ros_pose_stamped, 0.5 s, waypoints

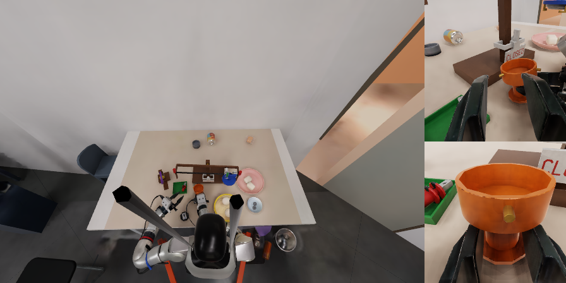R 324 97 36, 92 28 -29, 29 -96 0, 32. L 272 198 127, 75 -66 -1, -66 -75 -5, 30. Camera -71 -6 1077, 63 2 -78, 3 -100 0
right_pose: {position: {x: 0.3242, y: 0.0965, z: 0.0363}, orientation: {x: -0.793, y: -0.117, z: -0.590, w: 0.090}}
right_gripper: {position: 0.0319}
left_pose: {position: {x: 0.2717, y: 0.1983, z: 0.1272}, orientation: {x: 0.661, y: -0.265, z: 0.663, w: 0.232}}
left_gripper: {position: 0.0300}

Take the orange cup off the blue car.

right_pose: {position: {x: 0.3203, y: 0.1072, z: 0.0315}, orientation: {x: -0.779, y: -0.129, z: -0.604, w: 0.102}}
right_gripper: {position: 0.0709}
left_pose: {position: {x: 0.2718, y: 0.1984, z: 0.1272}, orientation: {x: 0.660, y: -0.265, z: 0.663, w: 0.231}}
left_gripper: {position: 0.0301}
